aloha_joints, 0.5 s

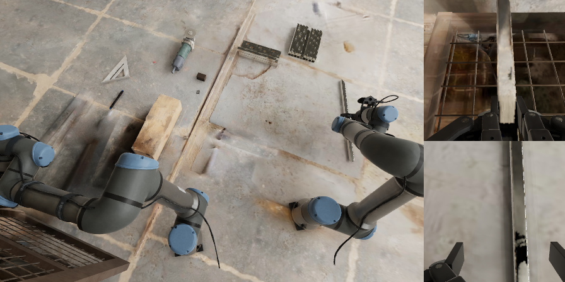R joints -121 -110 -121 -17 98 -13, 449 -691 71, 39 -9 -92, -30 -95 -3, 88. L joints -27 -112 -78 -75 135 96, 250 919 328, -60 38 -70, -53 -85 0, 20. Camera -8 183 1269, 36 -7 -93, -19 -98 0
[-0.478, -1.955, -1.364, -1.306, 2.358, 1.680, 0.23, -2.111, -1.914, -2.115, -0.290, 1.702, -0.222, 1.00]

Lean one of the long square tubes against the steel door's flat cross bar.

[-0.478, -1.955, -1.364, -1.306, 2.358, 1.680, 0.00, -2.147, -1.920, -2.139, -0.254, 1.688, -0.277, 1.00]
